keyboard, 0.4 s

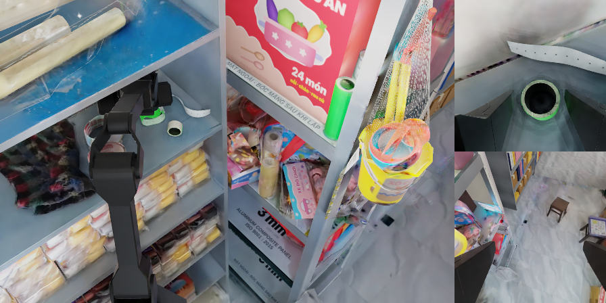R 529 587 348, 36 67 64, 87 1 -49, 86. L -260 831 828, -39 69 61, 91 19 37, 49. Camera 1209, 0 79 62, 100 0 0

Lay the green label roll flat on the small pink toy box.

L> a1 f6 w1 x5
